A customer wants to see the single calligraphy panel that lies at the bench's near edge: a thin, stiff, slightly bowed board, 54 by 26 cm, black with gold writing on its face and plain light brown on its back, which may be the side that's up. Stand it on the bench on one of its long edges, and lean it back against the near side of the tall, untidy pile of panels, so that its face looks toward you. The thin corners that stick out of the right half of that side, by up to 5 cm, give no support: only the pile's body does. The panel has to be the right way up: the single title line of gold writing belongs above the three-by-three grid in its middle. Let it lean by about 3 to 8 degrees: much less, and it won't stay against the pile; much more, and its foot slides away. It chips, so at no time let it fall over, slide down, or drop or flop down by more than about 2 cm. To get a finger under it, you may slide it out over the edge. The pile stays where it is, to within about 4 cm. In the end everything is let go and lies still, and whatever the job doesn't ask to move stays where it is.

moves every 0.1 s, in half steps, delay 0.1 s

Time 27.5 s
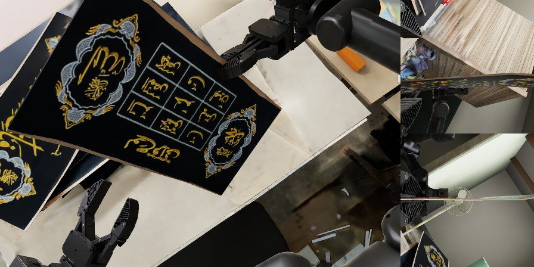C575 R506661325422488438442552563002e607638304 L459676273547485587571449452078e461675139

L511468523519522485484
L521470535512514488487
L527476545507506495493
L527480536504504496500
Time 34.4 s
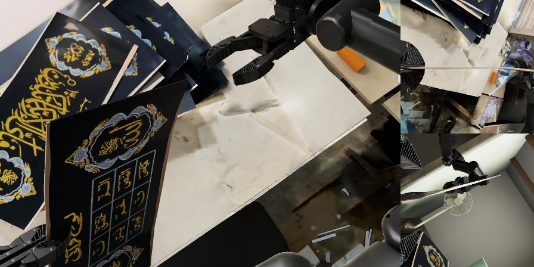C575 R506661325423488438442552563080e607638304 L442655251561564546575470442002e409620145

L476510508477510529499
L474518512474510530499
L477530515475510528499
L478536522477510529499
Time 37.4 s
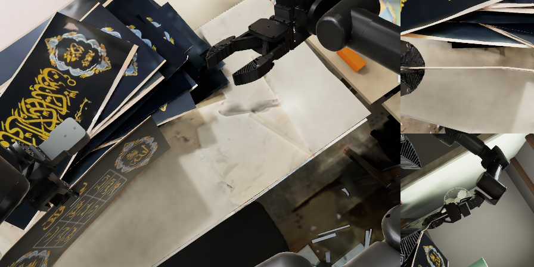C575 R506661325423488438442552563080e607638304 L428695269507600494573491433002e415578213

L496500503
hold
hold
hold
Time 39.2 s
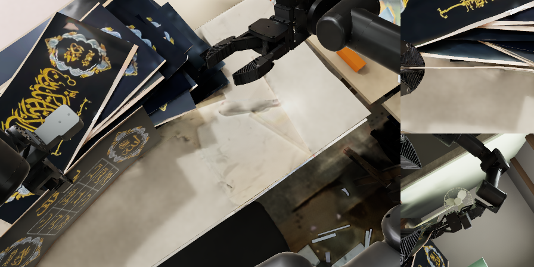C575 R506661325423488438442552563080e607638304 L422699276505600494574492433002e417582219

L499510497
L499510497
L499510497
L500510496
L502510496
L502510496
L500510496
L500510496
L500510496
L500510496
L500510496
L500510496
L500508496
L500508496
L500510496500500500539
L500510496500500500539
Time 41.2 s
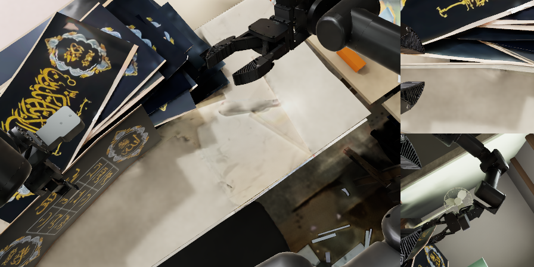C575 R506661325423488438442552563080e607638304 L422701276505600494574492433039e416583219

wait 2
L499484502
L497466501
L496440504
L496422504
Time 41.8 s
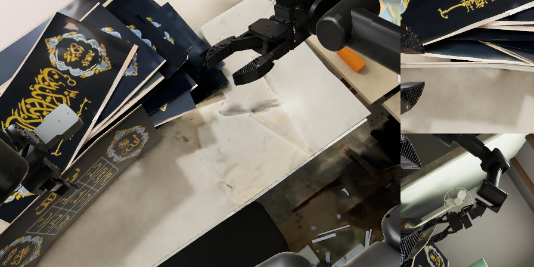C575 R506661325423488438442552563080e607638304 L422697276506600494574492433039e417581218

L500410496
L507408486
L512424481
L511440483
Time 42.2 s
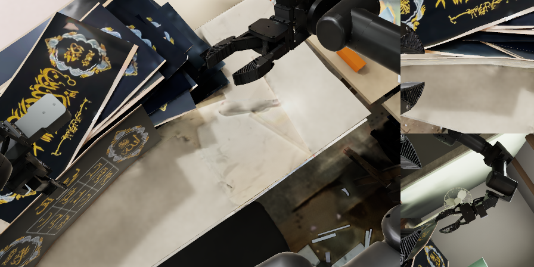C575 R506661325423488438442552563080e607638304 L423680274505600494574492433039e419572212

L506470487
L502488496
hold
hold
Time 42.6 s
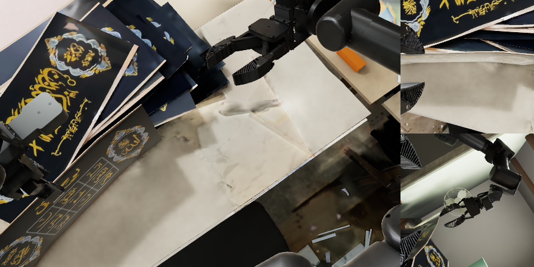C575 R506661325423488438442552563080e607638304 L424675273505600494573492433039e420569209

hold
hold
hold
hold
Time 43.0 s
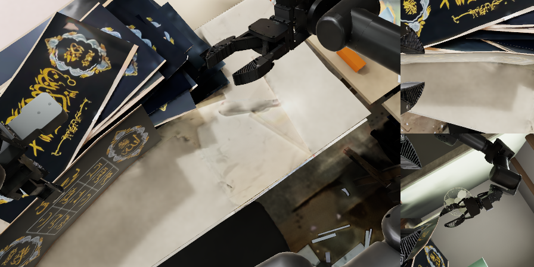C575 R506661325423488438442552563080e607638304 L424675273505600494574492433039e420569209

hold
hold
hold
hold
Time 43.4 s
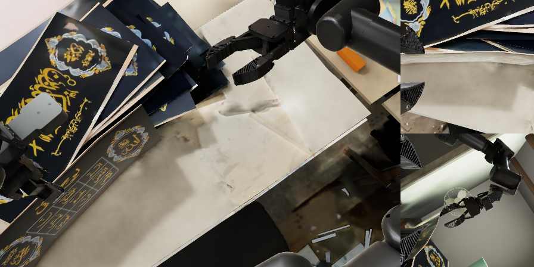C575 R506661325423488438442552563080e607638304 L424675272505600494574492433039e420569209

hold
hold
hold
hold
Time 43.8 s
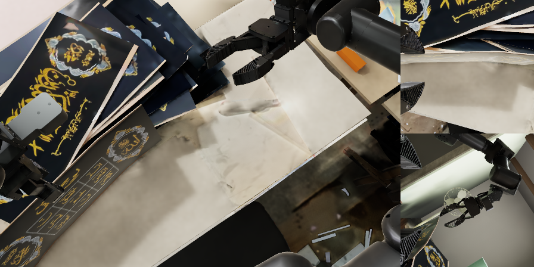C575 R506661325423488438442552563080e607638304 L424675272505600494574492433039e420569209

done
